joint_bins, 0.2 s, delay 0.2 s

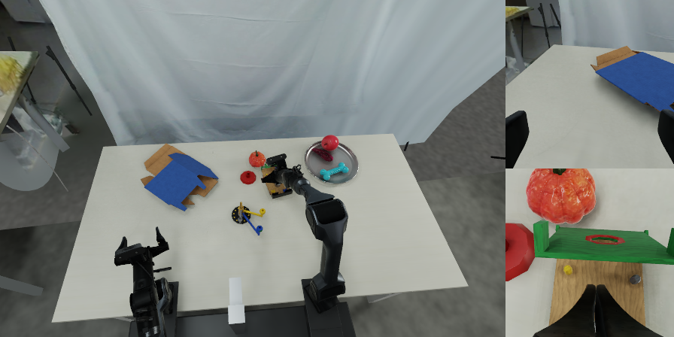R joints -13 116 -69 4 12 -6, 478 -155 71, 58 16 -80, 28 -96 1, 0. L joints 14 1 -1 -1 21 2, 170 334 171, 92 30 -25, 31 -95 -2, 100. Camera -149 -11 1054, 56 -4 -83, -3 -100 3

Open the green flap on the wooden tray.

128 128 128 129 128 127 0 128 128 128 128 128 128 255
